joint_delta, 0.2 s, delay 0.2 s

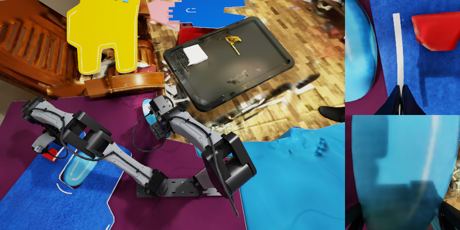R joints 34 80 48 -38 1 0, 249 73 82, 30 18 -94, 55 -83 2, 81. L joints 61 136 121 -75 -16 -89, 185 517 71, -24 14 -96, 50 87 0, 4. Camera -104 29 838, 48 1 -88, -2 -100 -2

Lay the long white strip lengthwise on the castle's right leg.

R580521477555477466458 L517527540486494509496
